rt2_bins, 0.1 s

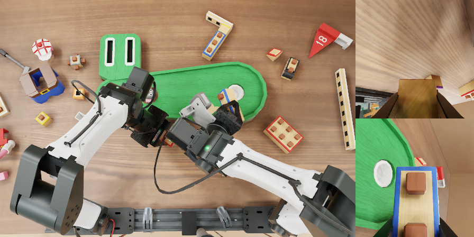R 286 -114 148, 78 -45 -43, 22 -44 87, 31. L 220 58 84, -21 -52 -83, 82 -56 15, 31. Camera 32 22 907, 28 1 -96, -1 -100 -1

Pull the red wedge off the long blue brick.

0 128 128 128 128 128 128 206 122 131 123 129 130 127 206
